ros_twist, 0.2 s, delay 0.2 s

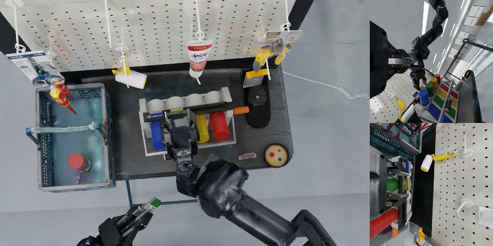R 609 14 254, 86 8 -51, 10 -99 1, 53. L 358 107 274, 57 -78 26, 78 42 -47, 14. Camera 280 4 1603, 22 -1 -97, -4 -100 0

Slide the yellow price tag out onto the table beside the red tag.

right_twist: {linear: {x: 0.024, y: 0.002, z: -0.014}, angular: {x: 0.00, y: 0.00, z: 0.00}}
right_gripper: {position: 0.054}
left_twist: {linear: {x: 0.000, y: 0.000, z: 0.000}, angular: {x: 0.00, y: 0.00, z: 0.00}}
left_gripper: {position: 0.000}
